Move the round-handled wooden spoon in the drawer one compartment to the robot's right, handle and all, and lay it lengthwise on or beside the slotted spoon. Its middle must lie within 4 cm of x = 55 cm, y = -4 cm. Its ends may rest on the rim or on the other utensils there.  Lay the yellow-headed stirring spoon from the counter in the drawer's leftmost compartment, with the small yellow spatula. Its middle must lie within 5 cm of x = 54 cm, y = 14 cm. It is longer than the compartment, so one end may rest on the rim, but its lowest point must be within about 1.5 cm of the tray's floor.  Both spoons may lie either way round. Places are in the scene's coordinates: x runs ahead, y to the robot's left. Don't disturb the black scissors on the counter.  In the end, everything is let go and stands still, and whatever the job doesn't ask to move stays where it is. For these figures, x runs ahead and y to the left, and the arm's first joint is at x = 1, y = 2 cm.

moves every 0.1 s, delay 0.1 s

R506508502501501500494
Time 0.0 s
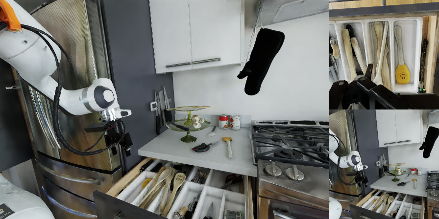C510 R450583406513599494415514551084e422470301

R511516504503502500494
R522530508505503501483
R531541510507504501488
R539550511508505501476
R543556513509506501486
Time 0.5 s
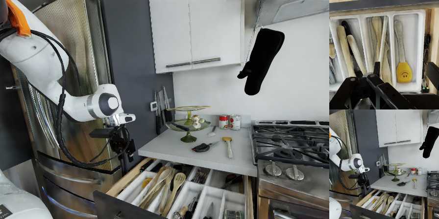C510 R456592409511599500417509555065e425470306

R543557514509506501474
R543558514509506500483
R538551514508505500478
R532545513507505500484
R523532511505504501490
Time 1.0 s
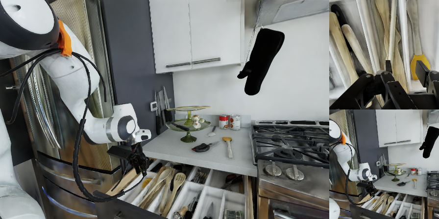C510 R470613412511599510421502561030e435473319

R517522510504503500500
R512510509503502500500
R509503508
R507499507
R506498506
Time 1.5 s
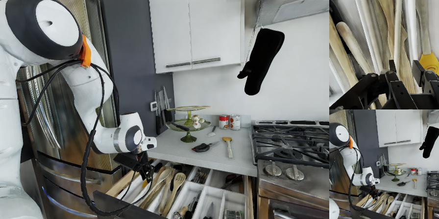C510 R473619413510599512422500563027e440475326

R506498505
R506498505
R505499504
R504500503
R502501502
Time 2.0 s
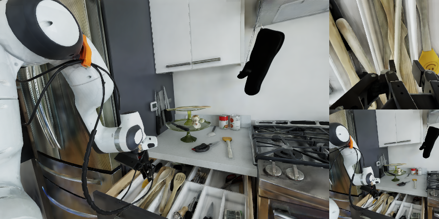C510 R474618415510599513423500563027e441475326

hold
hold
hold
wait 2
R500509501
R501519502
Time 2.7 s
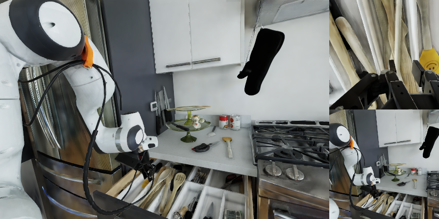C510 R475618415510599513423500563027e442476327

R503533504500499500500
R503544506
R502536506
R500533507
R500529509
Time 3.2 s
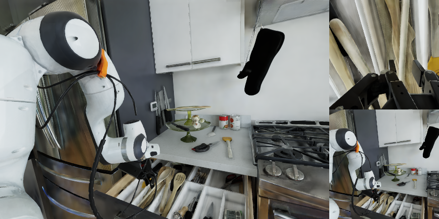C510 R476629415510599513422500563027e447480334

R500522508
R499518507
R499514506
R499511505
R499507504
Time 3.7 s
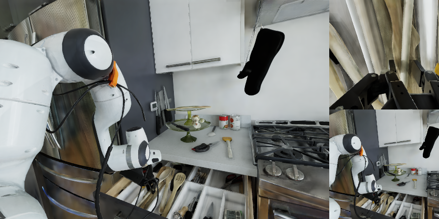C510 R477637417510599513422499563027e450484341

R499504503
R499502502
R499502502
R499502502500499500472
R499502502500499500472
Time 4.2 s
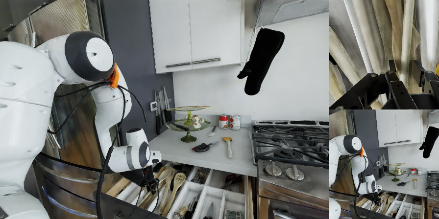C510 R477638417510599514422500563025e450485342

R499502500500499500475
R500503498499500500485
R500503498499500500488
R500503498499500500488
R500503498499500500488
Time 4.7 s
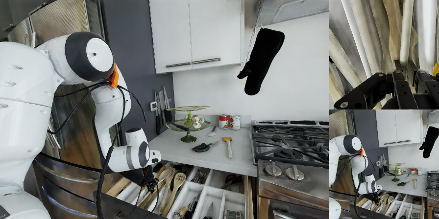C510 R476638418511598514422500562011e450485343

R500502498
R500502498
R500502498
R500502497
R501497499
R502492500
R503483500498500501490
R504474500497499502490
R505465499496498503490
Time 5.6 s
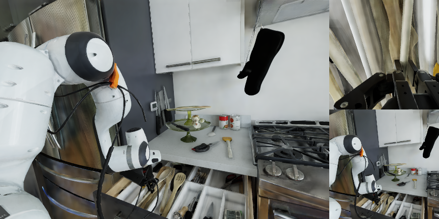C510 R477637418510599513422500562011e450485342

R505458497496498503490
R503462496497498502490
R500470494498498501490
R498478493
R497483493
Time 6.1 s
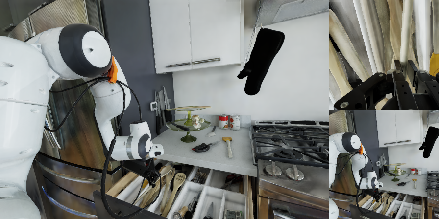C510 R478631420507599510421499562011e450483338

R498484493
R498484493
R499485494
R499488494
R499492495
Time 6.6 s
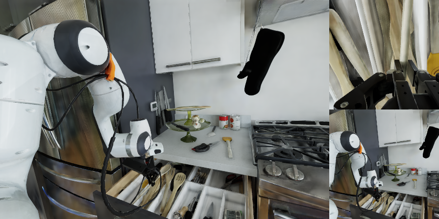C510 R478628419507599509421499561011e449481336

R499497496
hold
R500502500
R500502502
R501502503
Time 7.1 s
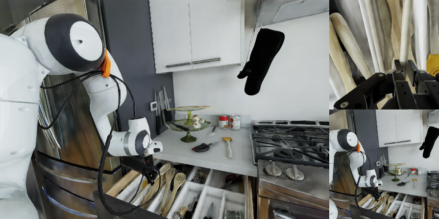C510 R478626417507599509421500561011e448480334

R501502503
R501502503
R501502503
R501502503
R501502503
R501502503
R509502499500499500490
R518502495500497500490
R531502489500495500490
R540501485501493500490
R535501488501494500490
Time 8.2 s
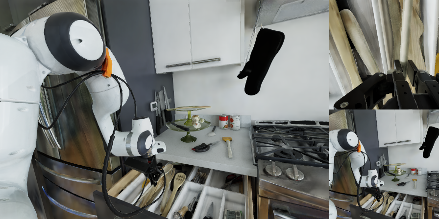C510 R485627414507599509418500558011e450480333

R533503489501493500490
R529504492501493500490
R526505494501493500490
R518504498502495500490
R513509501502496500490
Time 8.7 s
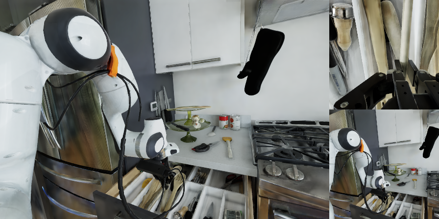C510 R497627408506599509415501552011e454481331

R509512503502497500490
R508514504502497500490
R508513505
R508513505
R507512505
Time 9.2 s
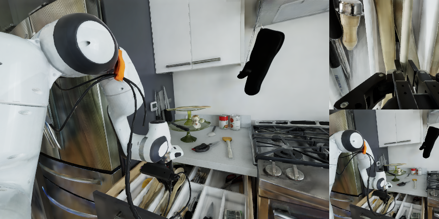C510 R499631408505599510413500550011e458482332

R506512505
R505512505
R505510505
R505507504
R504505504
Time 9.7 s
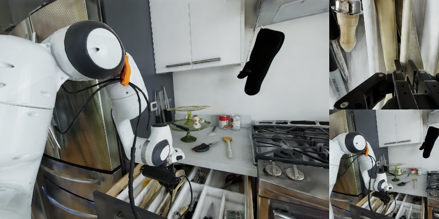C510 R500634408504599511414498550011e460484334

R504503504501498498514
R503502503500498498514
R503502503500498498514
R502502502500499498506
R501502502
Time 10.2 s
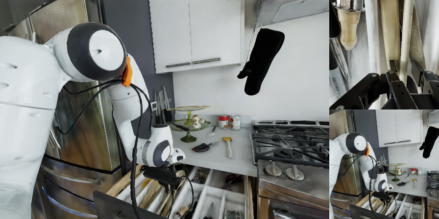C510 R501635409505599511413499549025e461485335

R499501502
hold
hold
hold
hold
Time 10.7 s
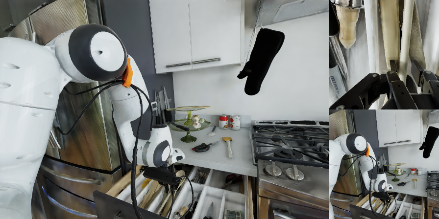C510 R501635410506599511413500549025e461485335

hold
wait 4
R500489499
R500478499
R507460502
R513445503
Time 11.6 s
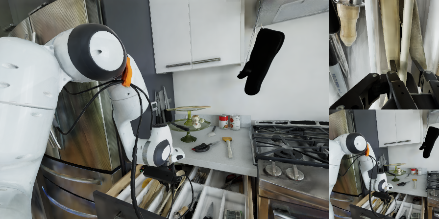C510 R502633411507599512413500549025e460485334

R528439506498497502500
R539439509498495502500
R547445513497494503505
R550451516497494503505
R551457520498494504505
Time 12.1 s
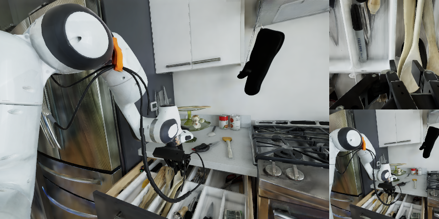C510 R518611415509599510412503547030e458481329

R553461524498494505500
R555468527498493506500
R558473529499493506500
R561478531499493506500
R564481532499494506500
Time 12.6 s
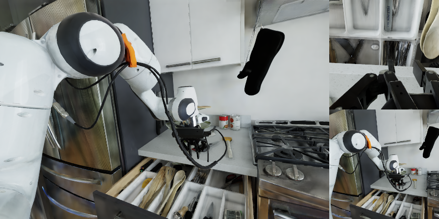C510 R539596423508599508410504543030e465486332

R566484533499494506506
R568486534500494505506
R571490535500494504505
R568493534500494504500
R553497528500494503500
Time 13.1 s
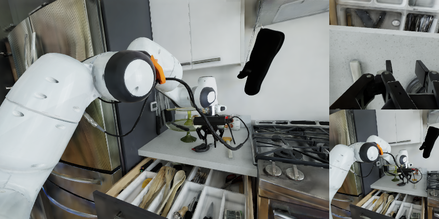C510 R562590431504600506408501539037e478502340

R548493530502495502500
R541487527502496501500
R530489520501496501500
R545483524508496493500
R548468524512497489500e509566518
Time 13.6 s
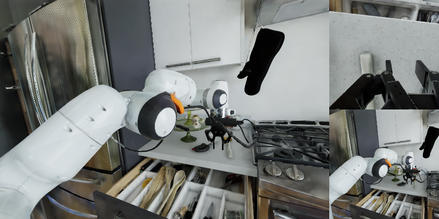C510 R570597436498600500407498536037e487522349

R541455517512498490500
R522466507508498496500
R509486500505498501500
R503499498503498503500
R501503498502498503500
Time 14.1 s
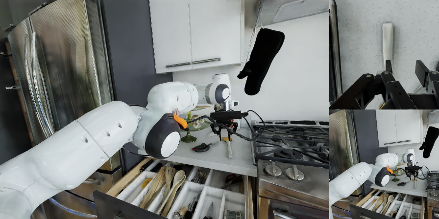C510 R581588441509599509407505536037e489535353

R502500498502498502500
R502496499
R500494500
R498494501
R497496501
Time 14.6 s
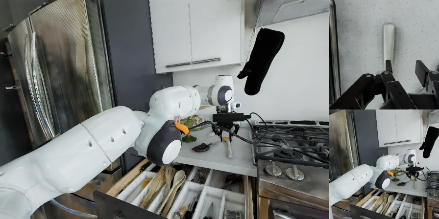C510 R582588441507599511406503535037e489539353

R498499501
R498500500
R498500500
R498500500
R498500500
R499500503501499500500e500494498
R501500511503498498500e500487496
R504501521507498496500e500477493
R509501527510498493500e500465489
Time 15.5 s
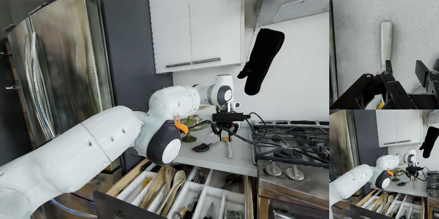C510 R581588443507599513406502533037e489538353

R512501525512499491500e499454484
R513501518513500491500e498445479
R512501506513502492500e497441476
R509500495512504493500e495442476
R508500485510504494500e493446477
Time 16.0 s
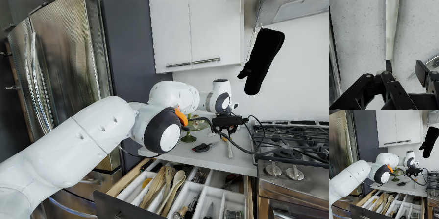C510 R587589454518594530406508533037e489529350

R504499481506504496500e493455481
R500498482503503498500e493465485
R497497487
R496497491
R497497494
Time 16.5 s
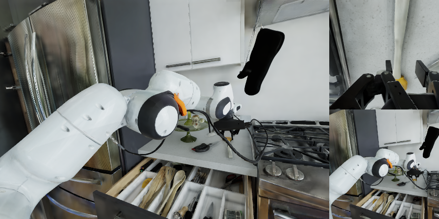C510 R589590451523591535408509537037e488520346

R498498495
R499498496
R499499496
R499499497
hold
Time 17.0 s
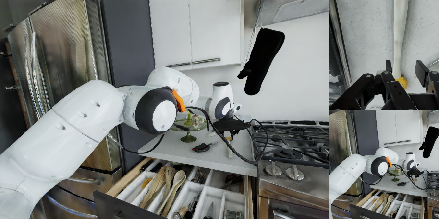C510 R589589450524590536408509538037e487517345

hold
hold
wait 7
R503509505
R506517509
R510529515
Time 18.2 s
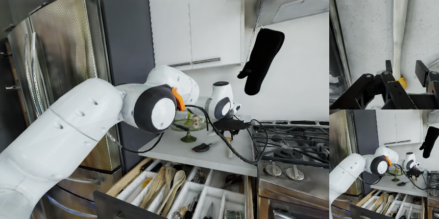C510 R588589450524590535408509538037e487517345

R514538521
R516539522
R516536521
R514527516
R511518512
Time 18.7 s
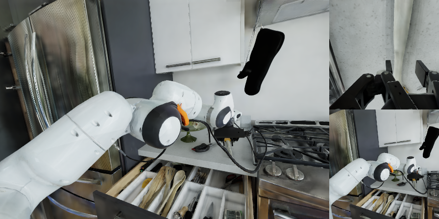C510 R591601454523590536408508538037e489527349

R508513508
R506510505
R505507503
R504506501
R504504500
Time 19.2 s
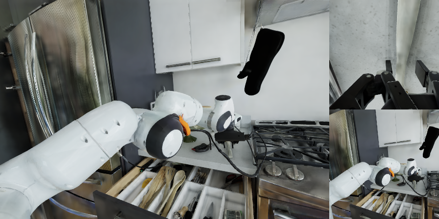C510 R592605457524590537408508538037e490535351

R503504500
R502504500498500500463
R502504500498500500463
R503502500499500499466
R504501500499500499475
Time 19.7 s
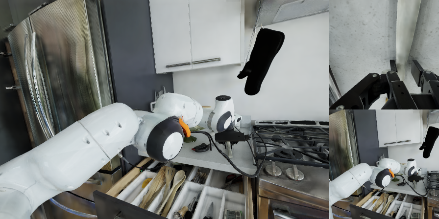C510 R592606457523590537408508537016e490537351

R504501499499500499484
R503501498499500499484
R502501498499500499485
R501501498
hold
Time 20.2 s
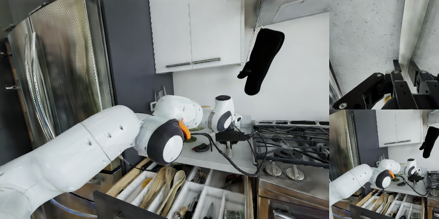C510 R593606457524590536408510537015e490539352

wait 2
R499494498
R499487497
R498475495
R496464492
R493457489
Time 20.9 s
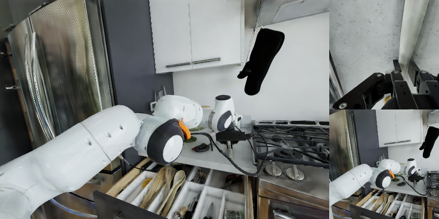C510 R594604457525590536408511537015e490537351

R489455484
R488465485
R487477487500500503490
R487486491500500503490
R487491494501500503490
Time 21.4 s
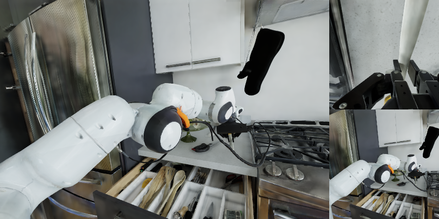C510 R595594454526590535408512537015e490529349

R488492497501500503490
R490490498
R490491499
R490496499
R491504499
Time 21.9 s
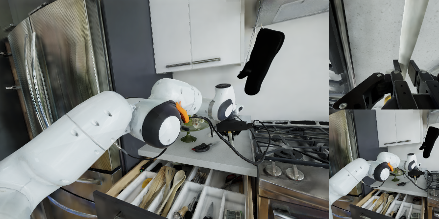C510 R594590453525590536408511537015e489526348

R493510500
R496511500
R499508501
R501503501
R502499502
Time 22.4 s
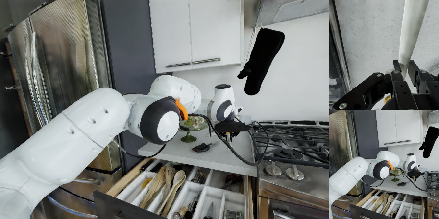C510 R591593452523590536408509537015e489523347

R502498502
R502498502
R502498502
R502498501
R502499501
R502499501
hold
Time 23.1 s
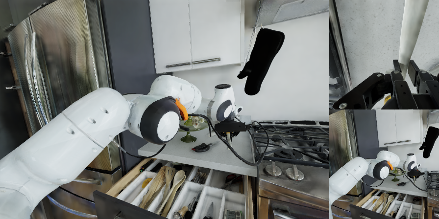C510 R592592452524590536408509538015e489523347

hold
R500502501
R500503501
R500503501
R491503494
R481502488500501501490
R464501475
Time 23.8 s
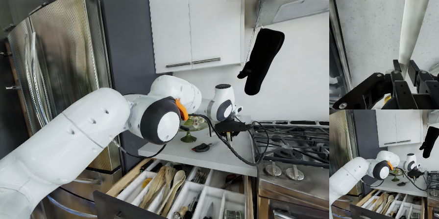C510 R591593453524590536408509538015e488520346

R449498463500502502490
R434496450499502502490
R424494440499503503490
R416496432498503503490
R411502427497503503490
